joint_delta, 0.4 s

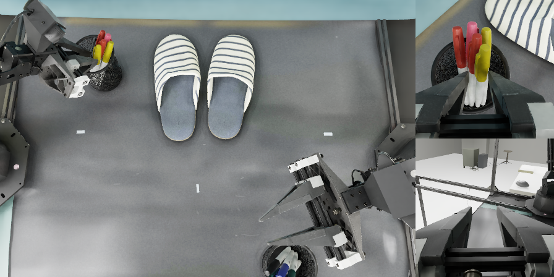R joints 20 -22 61 -3 -44 -3, -135 -105 272, -36 93 8, 93 36 8, 27. L joints 42 -23 65 -3 0 3, 207 232 108, 49 -55 -68, -75 -67 0, 20. Camera -159 -21 784, 28 1 -96, 2 -100 -1

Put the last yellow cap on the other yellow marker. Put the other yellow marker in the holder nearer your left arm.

R500500500500500500499 L497307461535732463501
